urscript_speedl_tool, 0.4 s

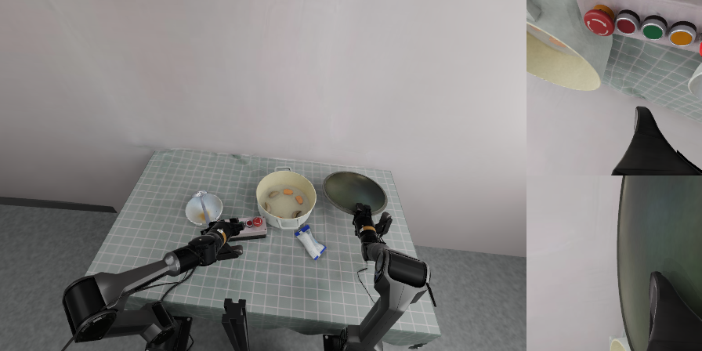R 394 817 543, 10 25 96, -4 97 -25, 21. L -91 751 434, 21 62 75, -95 32 0, 42. Camera 928, 2 76 65, 100 -3 0

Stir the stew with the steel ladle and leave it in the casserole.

speedl(in_tool([0.003, 0.026, 0.004, 0.03, -0.02, 0.00]), a=5) # right
rq_move(255) # right
speedl(in_tool([0.022, 0.065, 0.011, -0.28, -0.01, -0.06]), a=5) # left
rq_move(151) # left
